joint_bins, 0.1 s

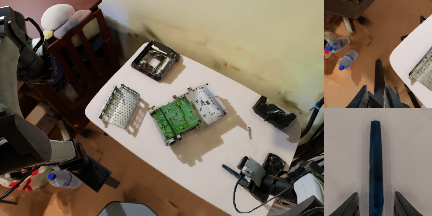R joints -19 106 56 -51 -29 -110, 268 -254 15, 1 51 -86, 100 -3 -1, 36. L joints 51 76 77 -81 1 3, 155 431 211, 13 14 -98, 74 -68 0, 18. Camera 34 -71 789, 36 23 -90, 54 -84 0

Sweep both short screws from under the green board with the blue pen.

128 128 128 128 128 128 0 128 128 128 128 128 128 48
